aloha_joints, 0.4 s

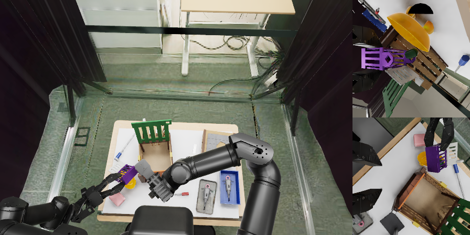R joints -98 -22 105 -127 -155 23 -68, 253 42 247, 12 12 -98, 71 -71 0, 51. L joints -60 78 -128 -95 162 34 -55, 310 245 144, 61 -78 -10, 53 32 78, 45. Camera 65 -44 1292, 47 2 -88, 4 -100 0
[-1.050, 1.361, -2.237, -1.654, 2.825, 0.600, -0.963, 0.42, -1.704, -0.386, 1.836, -2.218, -2.705, 0.401, -1.181, 0.48]

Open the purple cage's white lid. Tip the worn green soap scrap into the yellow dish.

[-0.956, 1.340, -2.150, -1.557, 3.003, 0.851, -0.844, 0.31, -1.705, -0.386, 1.836, -2.218, -2.705, 0.401, -1.181, 0.49]
